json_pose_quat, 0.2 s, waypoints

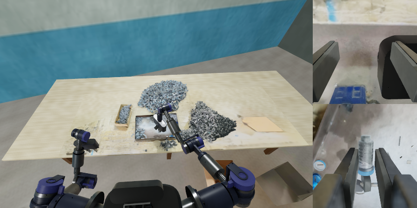R 615 -110 69, 0 0 -100, 84 54 0, 15. L 423 460 124, 3 -2 -100, 0 -100 2, 49. Camera -100 -60 1252, 67 -2 -75, -6 -100 -2
{"right": {"position": [0.615, -0.110, 0.069], "rotation": [0.001, 0.482, 0.876, 0.002], "gripper": 0.015}, "left": {"position": [0.423, 0.460, 0.124], "rotation": [0.011, 1.000, -0.002, 0.016], "gripper": 0.049}}

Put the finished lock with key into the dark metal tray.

{"right": {"position": [0.615, -0.110, 0.061], "rotation": [-0.001, 0.480, 0.877, 0.001], "gripper": 0.012}, "left": {"position": [0.424, 0.460, 0.124], "rotation": [0.011, 1.000, -0.003, 0.016], "gripper": 0.048}}
